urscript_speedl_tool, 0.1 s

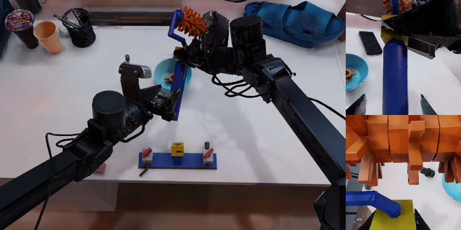R 9 593 466, -76 43 49, 60 75 27, 34. L -30 614 381, 62 29 73, 76 -44 -48, 50. Camera 843, -2 89 46, 100 3 0

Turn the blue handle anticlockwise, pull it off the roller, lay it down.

speedl(in_tool([0.000, 0.000, 0.000, 0.00, 0.00, 0.00]), a=5) # right
rq_move(188) # right
speedl(in_tool([-0.039, -0.001, 0.068, 0.04, 0.31, 0.02]), a=5) # left
rq_move(105) # left
